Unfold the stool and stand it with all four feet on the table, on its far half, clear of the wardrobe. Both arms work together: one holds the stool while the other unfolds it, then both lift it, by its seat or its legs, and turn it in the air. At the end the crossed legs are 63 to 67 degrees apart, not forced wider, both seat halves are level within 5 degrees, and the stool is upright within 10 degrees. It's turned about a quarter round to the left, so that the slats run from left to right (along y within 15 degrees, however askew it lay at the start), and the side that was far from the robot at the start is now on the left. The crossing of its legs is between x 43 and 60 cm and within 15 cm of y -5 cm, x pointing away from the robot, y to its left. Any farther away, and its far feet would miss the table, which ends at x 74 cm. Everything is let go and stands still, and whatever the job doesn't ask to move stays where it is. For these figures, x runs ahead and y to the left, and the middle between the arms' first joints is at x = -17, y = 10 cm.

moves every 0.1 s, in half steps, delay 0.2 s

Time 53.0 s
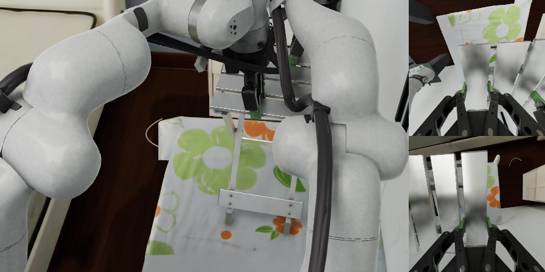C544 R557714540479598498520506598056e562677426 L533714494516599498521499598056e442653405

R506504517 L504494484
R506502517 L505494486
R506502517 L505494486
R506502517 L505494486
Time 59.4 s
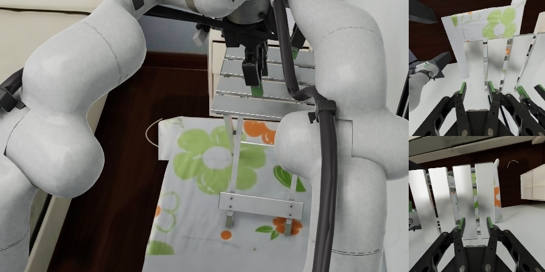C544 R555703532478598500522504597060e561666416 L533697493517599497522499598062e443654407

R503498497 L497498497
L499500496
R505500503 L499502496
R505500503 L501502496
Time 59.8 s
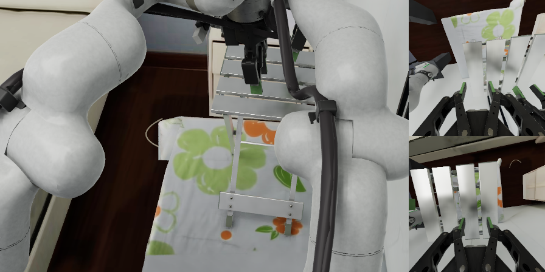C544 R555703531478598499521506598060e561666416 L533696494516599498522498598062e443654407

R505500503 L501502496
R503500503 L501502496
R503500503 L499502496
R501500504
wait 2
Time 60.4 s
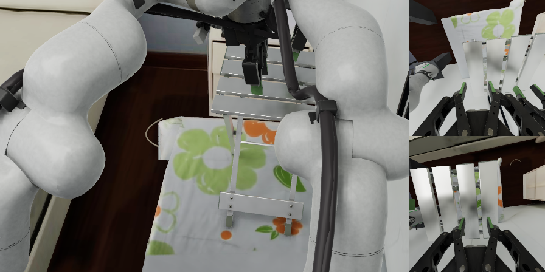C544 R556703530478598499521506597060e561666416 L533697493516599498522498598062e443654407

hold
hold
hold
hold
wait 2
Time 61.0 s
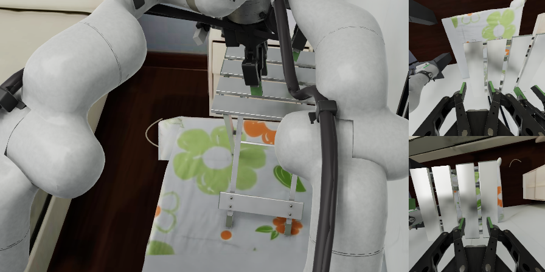C544 R556703530479598499521506597060e561666416 L533697493516599498522499598062e443654407

hold
hold
hold
hold
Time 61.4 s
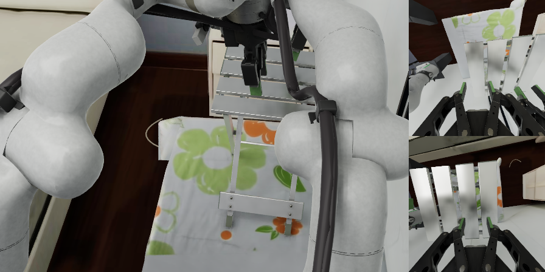C544 R556703531479598499521506598060e561666416 L533697493516599498522499598062e443653407

hold
hold
hold
hold
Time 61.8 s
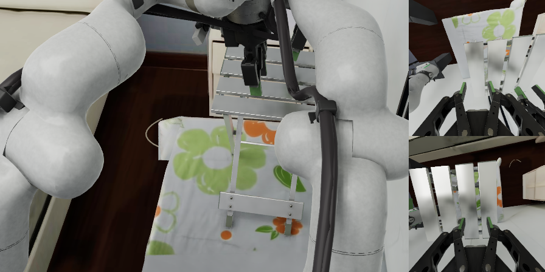C544 R556703531478598499521506598060e561666416 L533697493516599498522499598062e443653406

hold
hold
hold
hold
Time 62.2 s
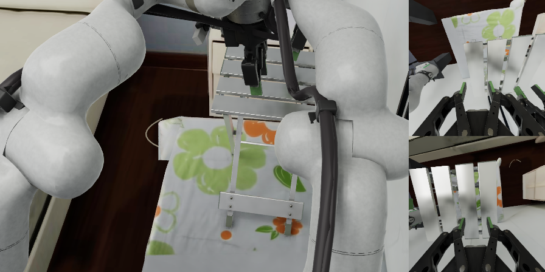C544 R556703531478598499521506598060e561666416 L533697493516599498522498598062e443653406

hold
hold
hold
hold
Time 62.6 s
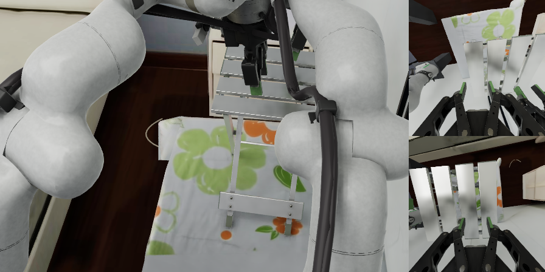C544 R556703531478598499521506598060e561666416 L533697493516599498522498598062e443653406

done
